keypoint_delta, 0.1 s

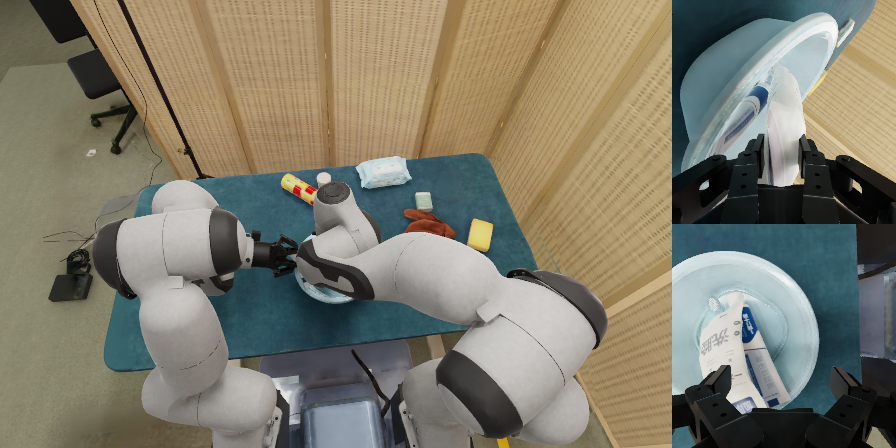R -15 924 473, 0 100 0, -3 0 -100, 85. L -113 997 538, 94 34 8, 22 -75 62, 27. Camera 1126, -1 83 55, 100 1 0

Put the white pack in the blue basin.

R500500500499501496500501505 L500500500496515487505484513
